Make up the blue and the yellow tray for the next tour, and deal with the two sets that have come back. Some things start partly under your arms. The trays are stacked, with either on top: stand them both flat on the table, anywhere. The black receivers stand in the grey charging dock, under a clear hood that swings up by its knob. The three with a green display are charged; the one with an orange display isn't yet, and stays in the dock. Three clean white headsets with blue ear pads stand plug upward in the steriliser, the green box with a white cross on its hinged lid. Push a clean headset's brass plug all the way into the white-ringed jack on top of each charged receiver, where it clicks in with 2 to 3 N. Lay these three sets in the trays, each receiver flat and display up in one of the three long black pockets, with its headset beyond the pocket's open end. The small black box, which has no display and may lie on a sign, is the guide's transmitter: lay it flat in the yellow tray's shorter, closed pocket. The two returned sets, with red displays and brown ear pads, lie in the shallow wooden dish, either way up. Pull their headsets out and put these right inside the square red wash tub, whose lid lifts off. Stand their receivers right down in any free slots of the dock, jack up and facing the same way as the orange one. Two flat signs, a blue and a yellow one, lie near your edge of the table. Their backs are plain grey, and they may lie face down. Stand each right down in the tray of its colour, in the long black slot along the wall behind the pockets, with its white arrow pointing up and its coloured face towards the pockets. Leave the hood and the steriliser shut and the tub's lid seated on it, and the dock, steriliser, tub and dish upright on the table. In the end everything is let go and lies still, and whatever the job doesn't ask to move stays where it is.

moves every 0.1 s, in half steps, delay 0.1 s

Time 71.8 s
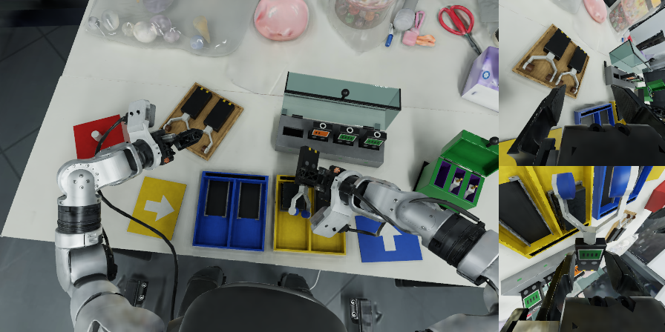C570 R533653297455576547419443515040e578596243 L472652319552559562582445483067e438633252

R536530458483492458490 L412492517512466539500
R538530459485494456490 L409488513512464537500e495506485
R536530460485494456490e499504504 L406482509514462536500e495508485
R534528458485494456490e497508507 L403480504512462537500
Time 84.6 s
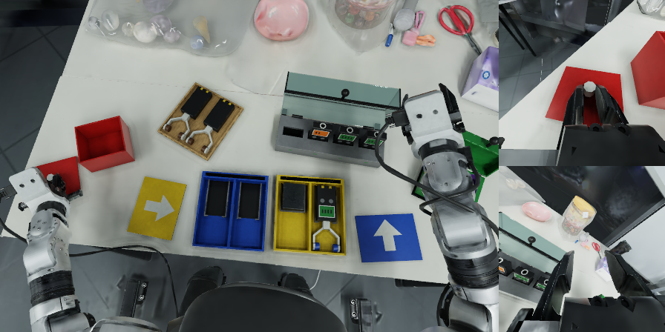C570 R576618320514521597585448499045e580619235 L395671303459549577589503545016e434637227

R557528476496524525500e496526487
R547526480497520521500e496524488
R549526476497522521500
R556530469496524523500
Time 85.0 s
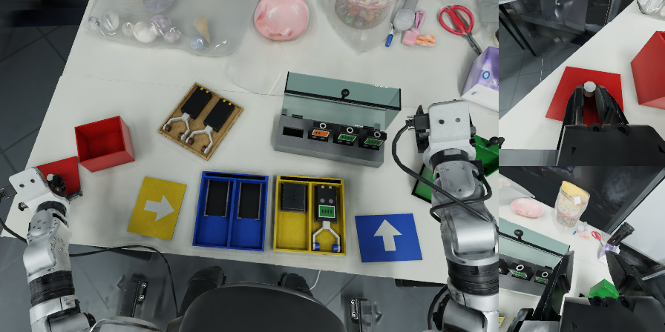C570 R584623316522526594591461490045e579622233 L395671303459549577589503545016e434637227

R544528473495520519500
R542530471497520519500
R543538465496522523500
R537536468495520519500
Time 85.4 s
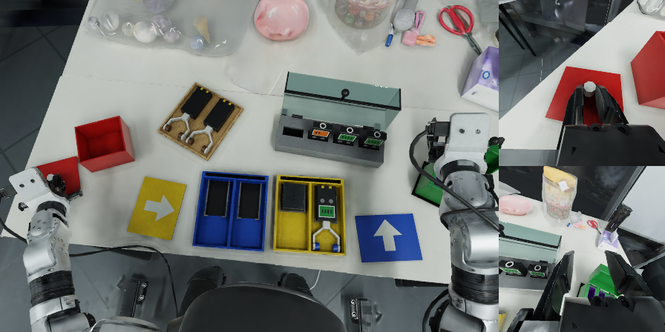C570 R591629311529532590594473479045e578625230 L395671303459549577589503545016e434637227

R535534466495520519500
R536544458493522521500
R532542460493518519500
R532538462493518519500
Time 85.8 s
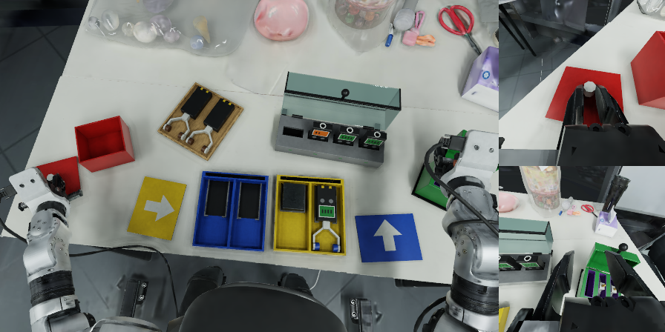C570 R597637305535541584594486468045e577629227 L395671303459549577589503545016e434637227

R530538463493518519500
R528542461493518519500
R518524475496512511500
R515520479497510509500
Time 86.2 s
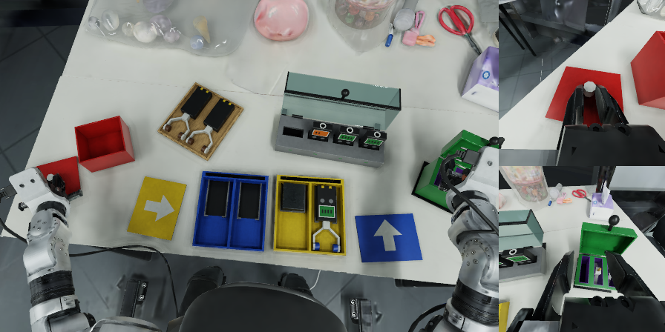C570 R601644299539548579591496458045e576632224 L395671303459549577589503545016e434637227

R513520480497508507500
R515522479495508509500
R511518482495508507500
R510516484495506505500
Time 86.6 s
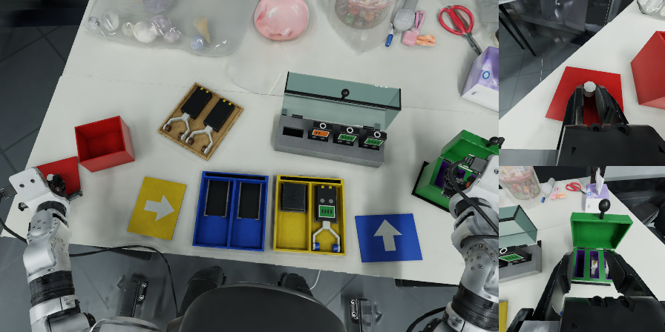C570 R603647296540552576588501453045e575633223 L395671303459549577589503545016e434637227

R508514487496504503500
R508514487496504503500
R508512487496504503500
R506512489497504505500
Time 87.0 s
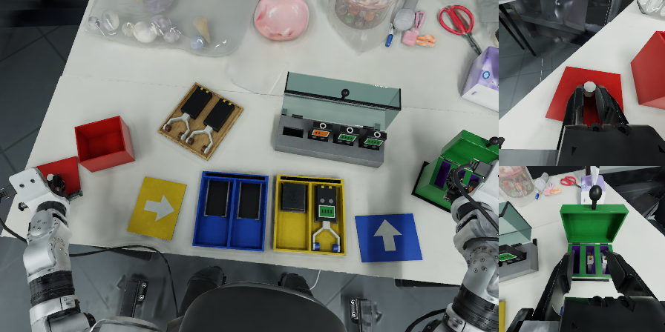C570 R605649294540554574586504450045e575633222 L395671303459549577589503545016e434637227

R505508491
R501506494
R499502496
hold
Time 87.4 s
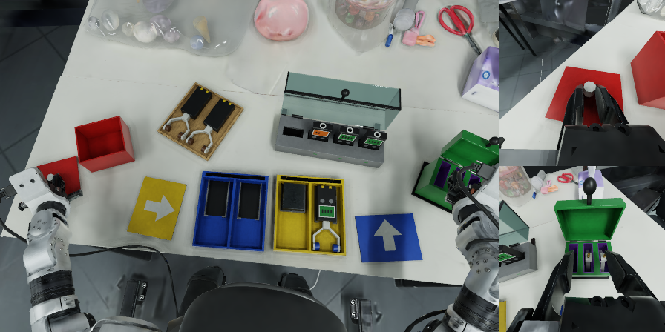C570 R606651293540556573585506448045e575634222 L395671303459549577589503545016e434637227

hold
hold
hold
hold
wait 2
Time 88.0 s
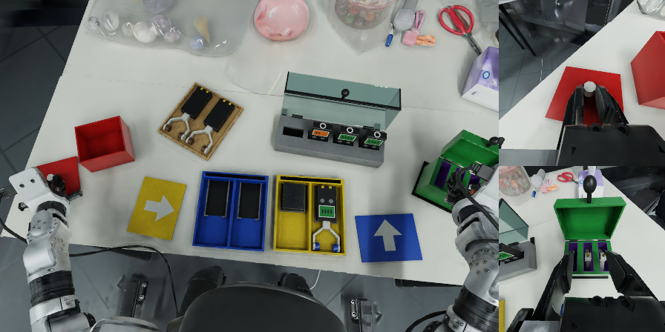C570 R606651293540556572586505448045e575634222 L395671303459549577589503545016e434637227

hold
hold
R500500500500500498473
R500500500500500498473
R500498500502500500485
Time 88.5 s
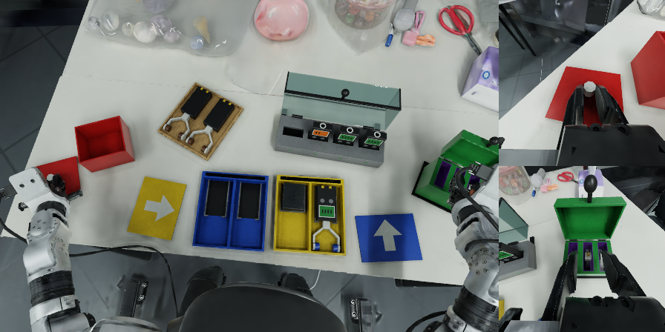C570 R605651293541556572586504449027e575634222 L395671303459549577589503545016e434637227

hold
hold
hold
hold
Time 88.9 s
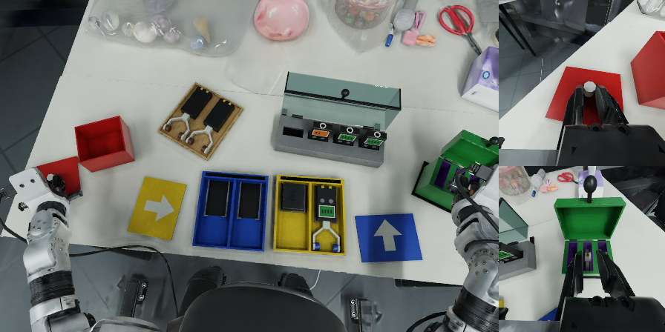C570 R606651293541555572586504448019e575634222 L395671303459549577589503545016e434637227

R501510504500500500500
R501520508
R503526508498500498500
R503520504
R503516504
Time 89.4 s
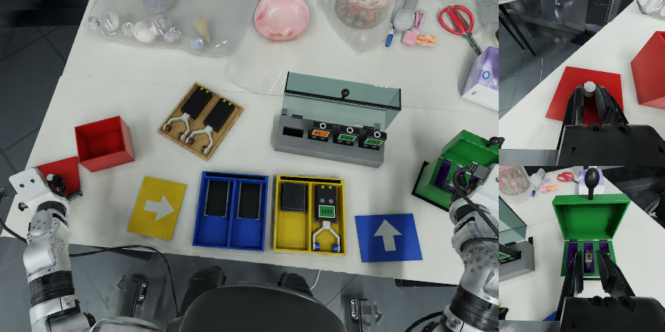C570 R606653294541555573586504449019e575634222 L395671303459549577589503545016e434637227

R503518504498500498500
R503522506
R501522506
R501518506496500499500
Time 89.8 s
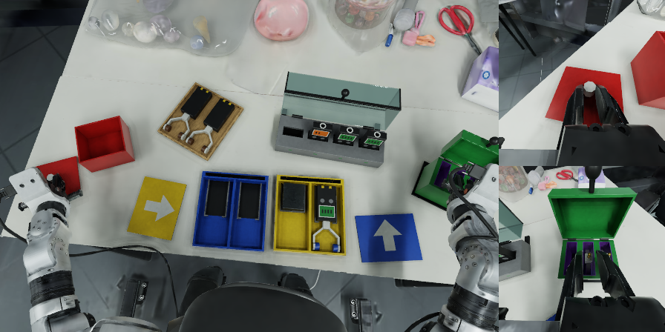C570 R606655295541555572586503449019e574634222 L395671303459549577589503545016e434637227

R501510504
R500506502
hold
hold
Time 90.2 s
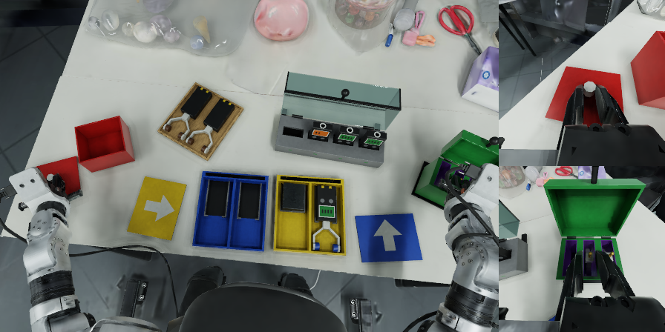C570 R606657295542556572586502449019e574635222 L395671303459549577589503545016e434637227

hold
R500502500500500500481 L500500500500500500540
R500500500500500500481 L500500500500500500540
R500500502500500500493 L498498502502500500532
L498498502502500500512
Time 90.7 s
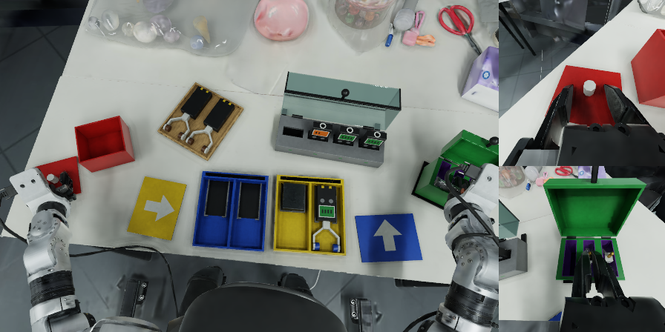C570 R607657295542556572586502449004e574635222 L395672303460550577589503545050e434637227

hold
hold
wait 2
L505472495
L510446488
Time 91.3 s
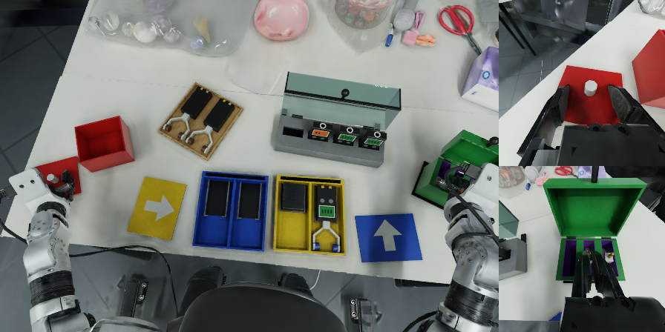C570 R607657295542556572586502449004e574634223 L395672303459550577589503545057e433637226

R500468500 L531412493506508499500
R500436500 L547392504512518498500
R498414498 L567386511515526495500
R498410498 L575384514517532495500
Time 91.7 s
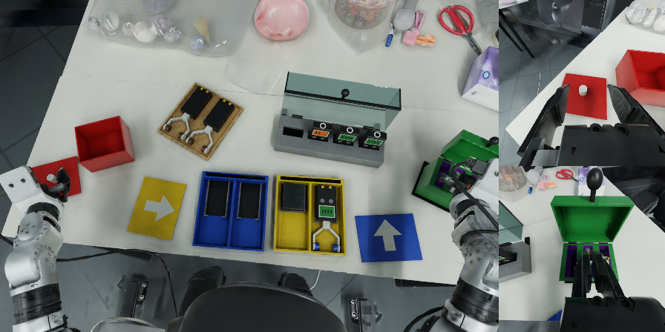C570 R607651295542556571586501449004e575632225 L400659301464549580592502540057e431634221

R482428501503496506496 L579404513517534493500
R468448505502490512496 L577424512517532493500
R462468506502488514497 L567444511515528493500
R447486511501484518496 L569452511515530495500
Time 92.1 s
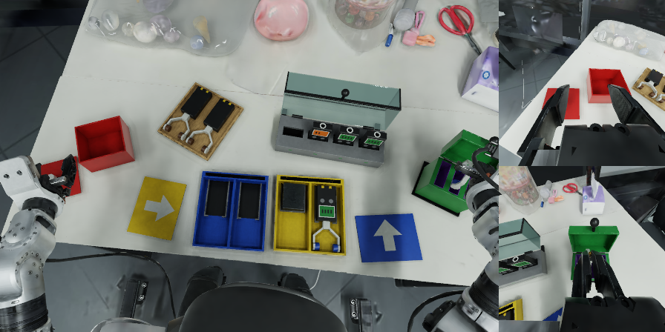C570 R604638296538556574587505451004e577628229 L413644303482542589597495523057e429630219

R436494515502480522496e503492506 L573458510515532495500
R436498517502480522497e506490499 L564464508513528496500
R432500517502478524496 L566466507515528495500
R420502521503476528497 L572468508515530493500
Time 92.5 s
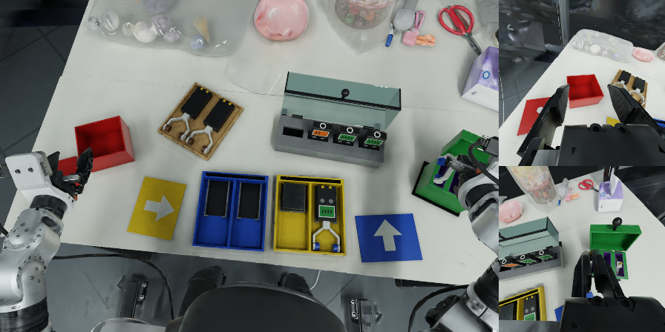C570 R595636299524559577590515460004e578627231 L424638305499535594599491505057e429630218

R430498518502478522497 L564474508513526496500
R428500518500476522497e503492504 L568478507513528494500
R424498519500476524496e504490501 L574476508515532493500
R430500518502478524497 L564480508513528494500
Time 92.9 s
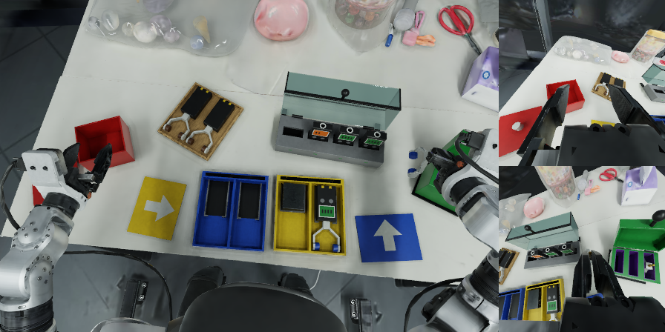C570 R583636302507560580592527472004e577627233 L436634307516527595598487487057e429631219

R426500518502478526497 L564482508513526496500
R420496521502476526496 L570482509515528495500
R426494520502478524497 L564482508513526496500
R426498518500478522496 L564486506513528496500
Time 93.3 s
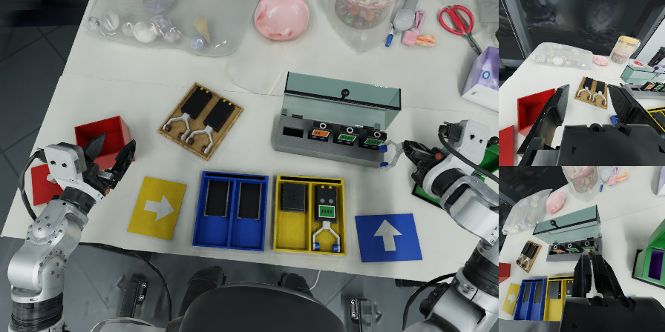C570 R571635305488559580590540484004e576626236 L448631309533519592594485469057e430632221

R422498519500478524497e491498518 L568488505513530496500
R424496519500478522497e491498518 L564490506513526496500
R422494519500478524497 L562494506513526494500
R416492520500478524496 L564494508513528494500
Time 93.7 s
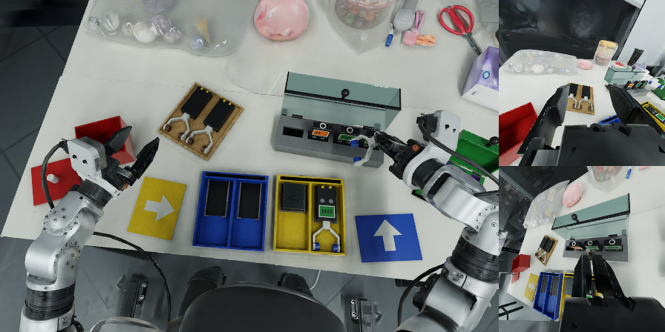C570 R559635308472556578586551495004e574626239 L459629310549511587587486453057e431634225

R418494518498478525497 L562496508513526496500
R420492519498478523497 L562500506512526496500
R416494520498478525497 L564504506513526496500
R414494520498478523497 L566504505513528494500
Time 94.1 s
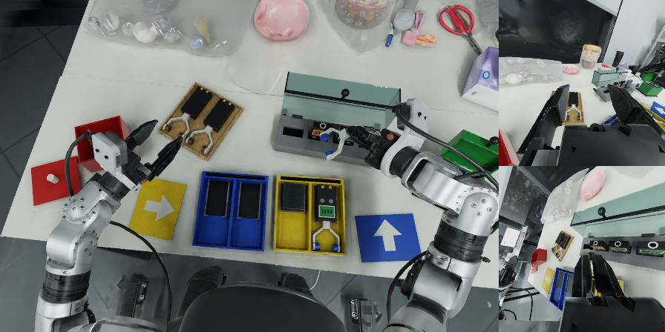C570 R546633312455552572579562505004e570626245 L470628311562502578578487438057e433637230

R416496520497480521497 L566510505513528494500
R416494522497480521497 L568512505513528496500
R418494521497480521497 L566514505513528496500
R416494520495480519497 L567520503513528496500
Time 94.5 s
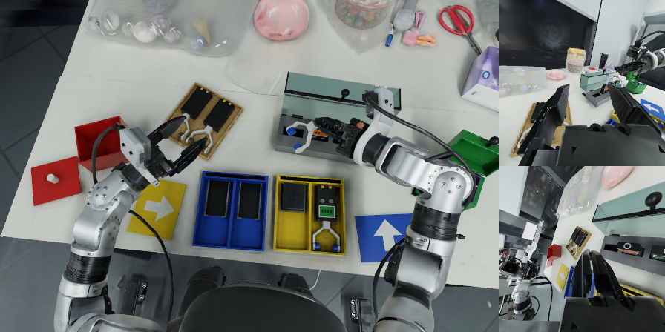C570 R531633315440546565569571513004e565626251 L482629312574494566566489425057e438640236

R416496520495480517497 L567528503513528496500
R420496519495482517497 L563528502512528496500
R447498513498488512497 L545520501510520498500
R473498507499494506497 L536522500508516499500
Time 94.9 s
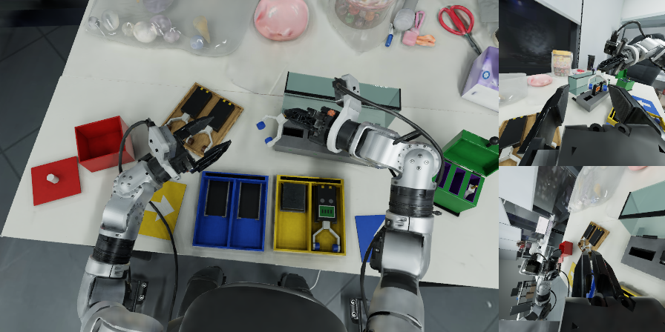C570 R519632319429542557560578517004e559624256 L492634313584488554553493416057e443643242

R486494500 L535520500508514499500
R488492500 L535520500508514499500
R488490498 L530516499508512499500
R490490500 L526512500508510497500
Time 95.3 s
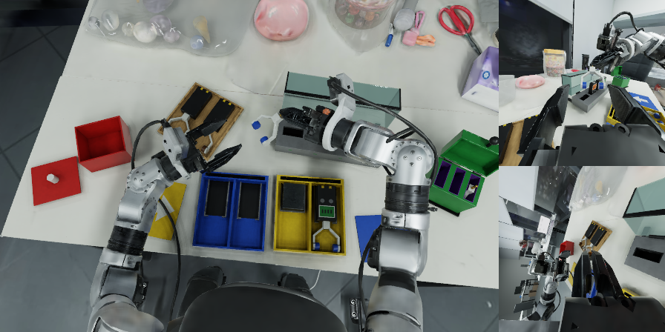C570 R517633319429541556559579517004e558623257 L497638314587486547547495412057e447644245

R489490498 L524508500506510497500
R492492499 L522506498506508499500
R494494499 L522504498506508499500
R496496499 L522504498506508499500
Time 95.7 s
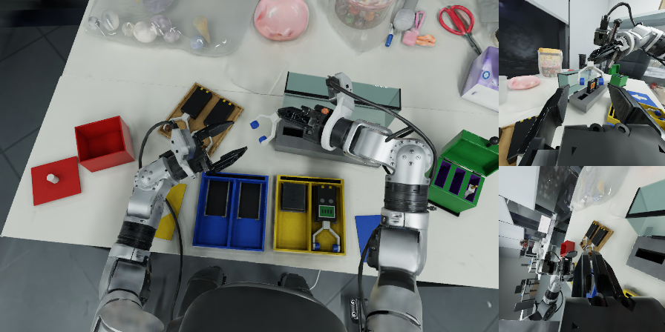C570 R517632319428541556559579518004e558623257 L500641314589484543543496410057e450644247

L522502498506508497500
L518500497506506499500
L514494498506506499500
L512490498504504499500
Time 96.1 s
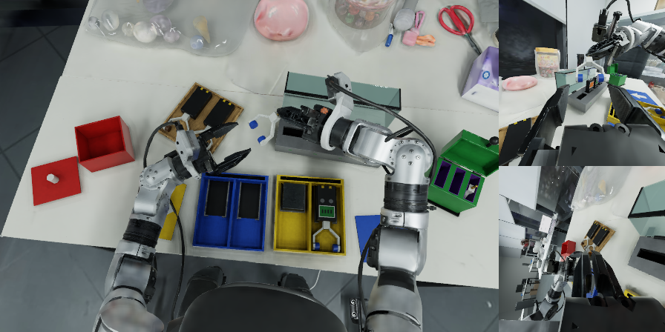C570 R516632319427540556558579518004e558623257 L501643314590483541541497409057e452645248

L510490498
L510490498
L510490496504504499500
L510490498
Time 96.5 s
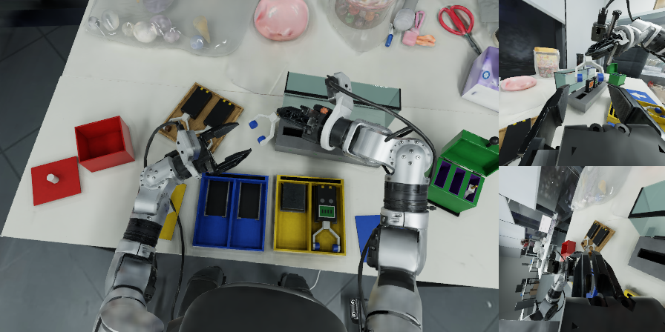C570 R516632319427540556558579519004e558623257 L502643314590483540540497409057e452645248

L506492499
L504494499
hold
hold
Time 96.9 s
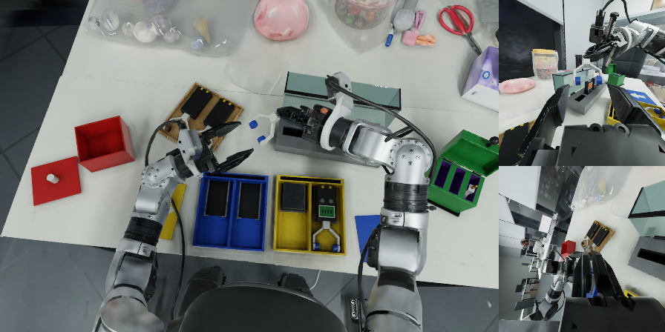C570 R516632319427540556558579519004e558623257 L503642314590483539539498408057e452644249

hold
hold
L511500504500498498509
L520500509500496498509
L522502511500496498505
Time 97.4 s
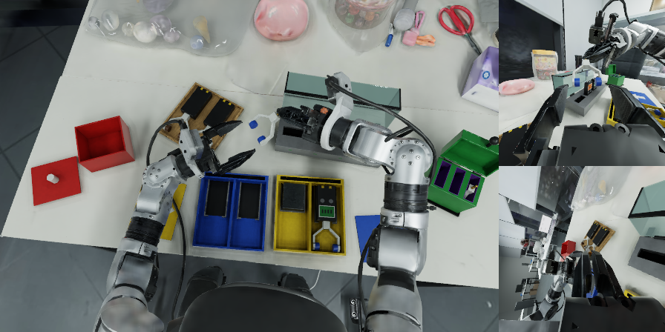C570 R516632319427540556558579519004e558623257 L504641314590481539539498408063e453645249

L511506508
L509506507500496500500
L511506506
L515504506500496500500
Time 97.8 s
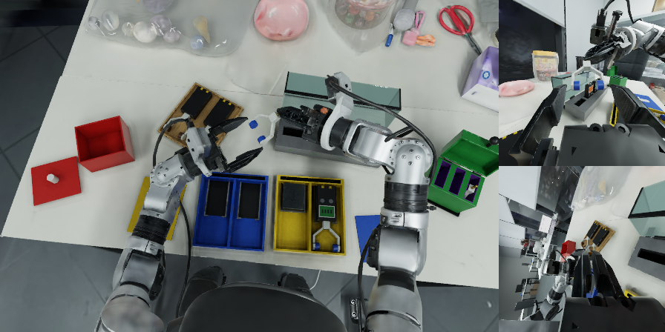C570 R516632319427540556558579519004e558623257 L507641315589480541541498409065e455645250

L515504508
L515504506498496498500
L509504505
L502504502
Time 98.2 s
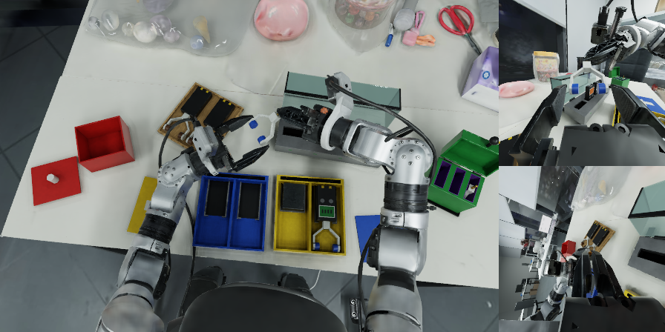C570 R516632319427540556558579519004e558623257 L509641316588480542543498410065e457645250

L500504502
L500504502
L500504500
L500504500
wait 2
L500502500500500502479
L500502500500500502479
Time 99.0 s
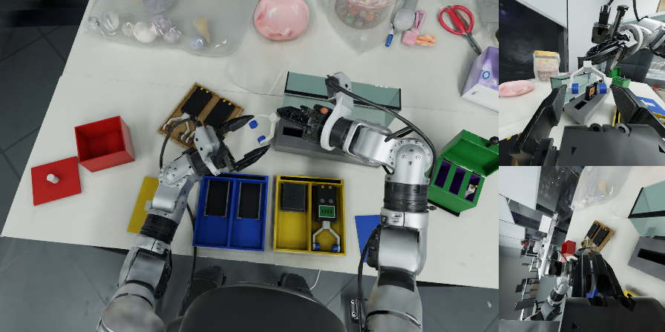C570 R516632319427540556558579519004e558623257 L510641316588480543543497410061e457645250

L500502500500500500489
L500502500500500500492
L500502500500500500492
L500500500500500500492
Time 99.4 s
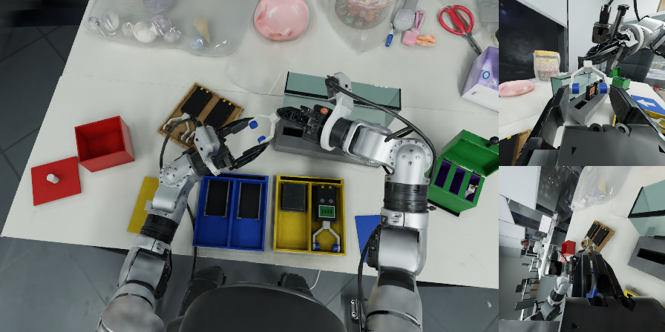C570 R516632319427540556558579518004e558623257 L510641316588480543544497410054e457645250

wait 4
R500498500500500500540
R500498500500500500540
R500498500500500500532
R500500500500500500512
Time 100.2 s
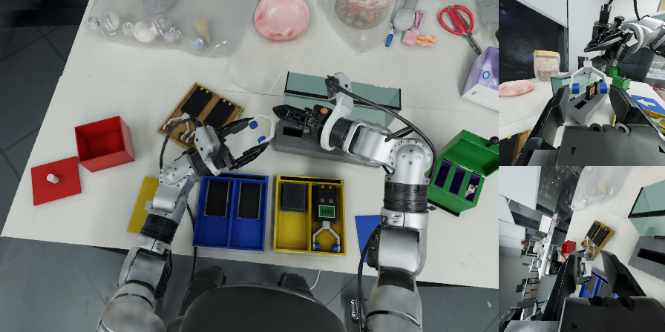C570 R516632319427540556558579518038e558623257 L510641316588480543544497410054e457645250

hold
hold
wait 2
R519486495
R541474489502502498500
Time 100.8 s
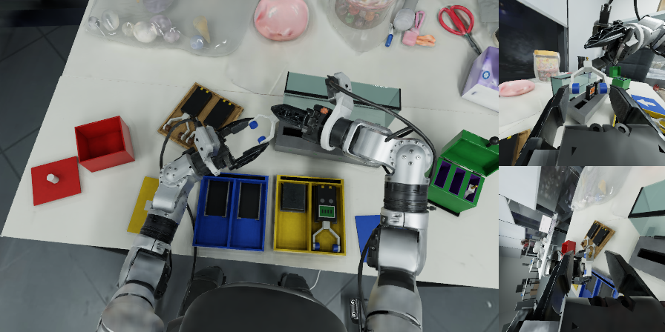C570 R516631319427540556558579518045e558623257 L510641316588480543544497410054e457645250

R554472485506512487500
R552478485512520476500
R547494488517524469500
R547510492519526467500
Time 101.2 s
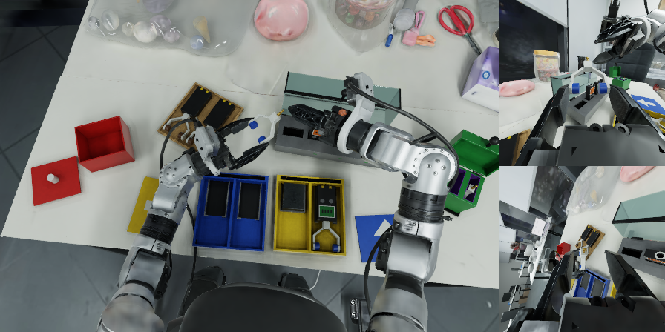C570 R525628317436544563567572517045e561624254 L510641316588480543544497410054e457645251

R548524494519528467500e493546473 L502488500484504501490
R550528496519530465500e489546471 L504478497470510501490
R552530496518532463500 L507466493460514501490
R554534495518532461500 L509468492455514499490
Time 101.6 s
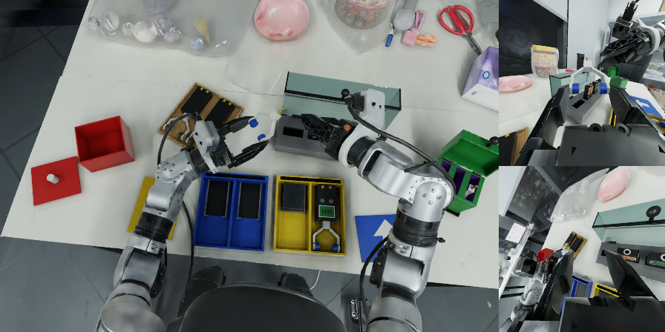C570 R532633315456547576582556512045e561632249 L510640316590486542541489409054e455644251

R550536496518530463500 L511464492455514499490
R548540494518530463500 L507466493453512498490
R546544495518530463500 L505468493453512500490
R546544495520530462500 L505470493455512499490
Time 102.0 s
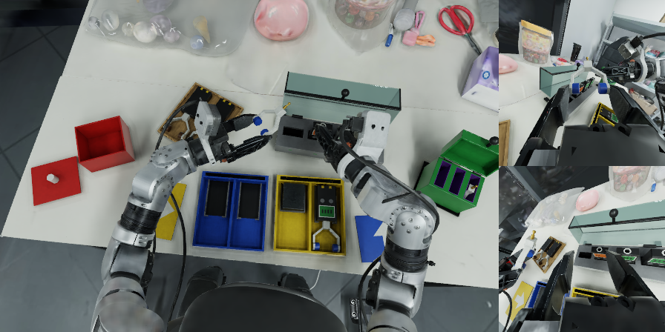C570 R540640314480546587593537501045e561638241 L511635315593499538535465413054e451640255

R546546495520528462500 L505472493455512499490
R544548495520528462500 L503476493455512499490
R530530497514518473500 L499486496467508497490
R524528496511514478500 L498490498475506498490
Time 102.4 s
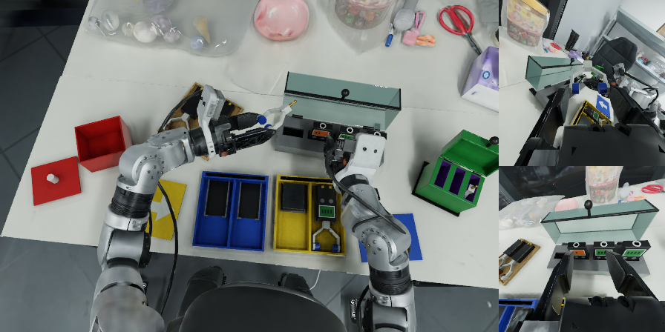C570 R547649313504538592598518488045e560644232 L513631314595508530529445422054e451635261

R520532497509512482500 L496490501479504497490
R523540494507514483500 L498484502479504497490
R517534495508512485500 L496488503481504497490
R515528493504510485500 L496488501486502498490
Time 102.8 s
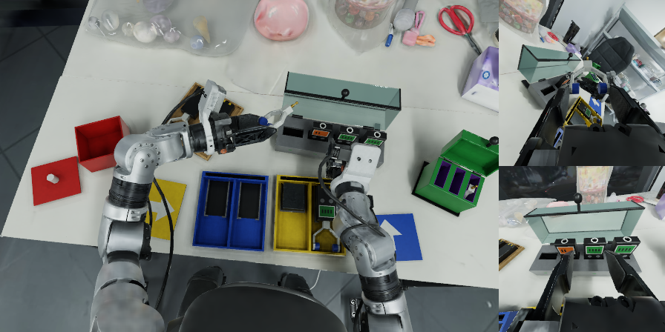C570 R551653313514532594598510482045e559645228 L513631313596512525527436428054e452633264

R511522494502506489500 L496490501489502498490
R507516495501504492500 L498484500479504497490
R503512495 L500480500467508497490
R501510496 L502480498457510497490
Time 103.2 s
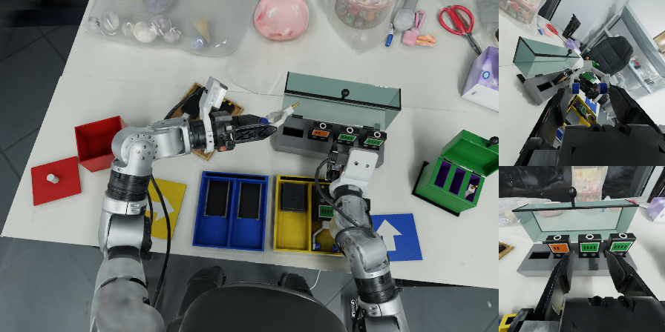C570 R552656313519529594598507479045e558646227 L514630313596516521526429435054e453630266

R501510496 L501484496455512497490
R501508496 L501486494455512497490
R501508496 L503488493453512500490
R501506496 L501494494467508499490
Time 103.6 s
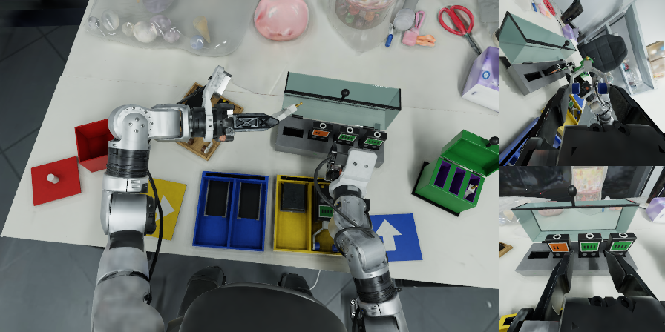C570 R552656313519529594598506479045e558646227 L515627312597520510523415453054e456623272

R499504496 L497496496484504499490
L498496498
L498490500
L500490502
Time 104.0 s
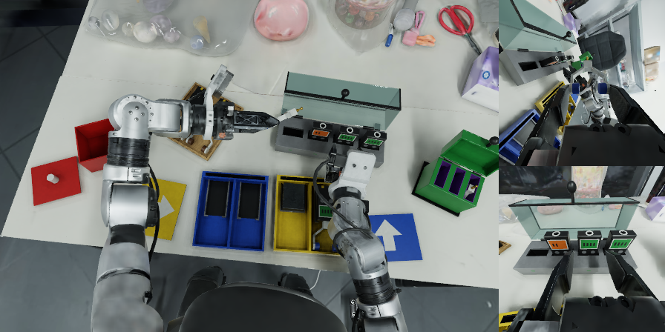C570 R552657313519529594598505478045e558646226 L514628311597522505523411461054e457619274

L498490502
L500490502
L500492502
L500496500
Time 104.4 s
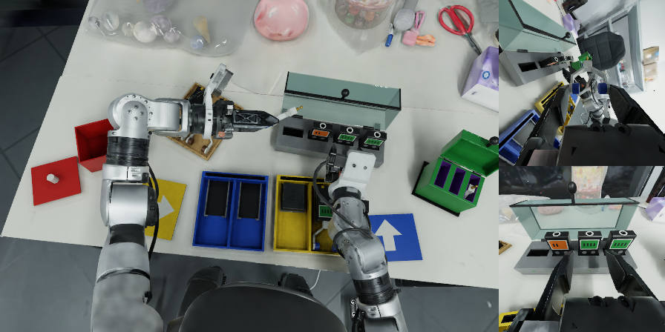C570 R552657313519529594598505478045e558646226 L514627312597522505522410461054e457619274

hold
hold
hold
hold
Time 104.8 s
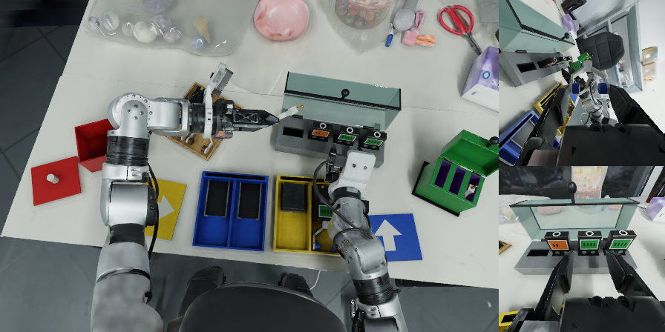C570 R552657313519529594598505478045e558646227 L514627312598521505521410461054e457619274

hold
R504504512
R508508521
R510510527
R507508517
R505506515
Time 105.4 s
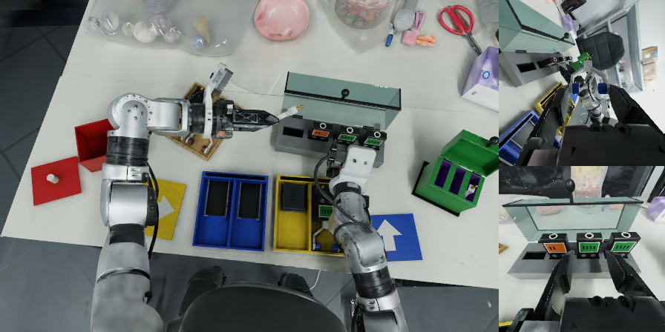C570 R553658316519529594597505478045e557646229 L514627311598521505521410461054e457619274

R505504515
R503502520
R505504517
R503504518
